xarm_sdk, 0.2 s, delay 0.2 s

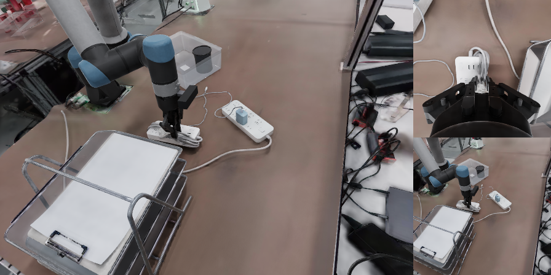R 477 -142 74, 2 -14 -99, 11 -98 14, 21. Camera 838 -541 624, -34 56 -76, 91 41 -11
arm.set_servo_cartesian([477.4, -142.3, 73.5, 172.0, -0.1, 6.2])
arm.set_gripper_position(210)

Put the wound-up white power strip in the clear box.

arm.set_servo_cartesian([476.0, -141.3, 99.3, 172.1, 0.0, 6.2])
arm.set_gripper_position(0)
